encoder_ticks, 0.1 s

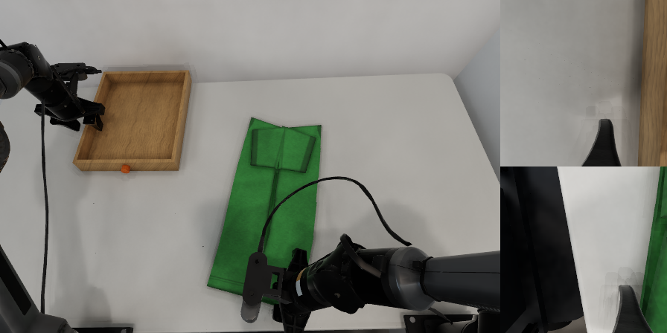R joints 70 97 -32 28 17 -36, 80 -24 23, -2 29 -96, 98 -20 -8, 31. L joints 13 133 -104 -2 55 17, 484 405 34, 15 -1 -99, -5 -100 0, 49. Camera 17 6 621, 49 2 -87, -3 -100 -4
2841,3147,1682,2362,2240,1641,31,2199,3558,864,2028,2677,2238,49

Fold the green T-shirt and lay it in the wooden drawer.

2843,3160,1685,2401,2211,1607,0,2199,3564,877,2028,2653,2233,9
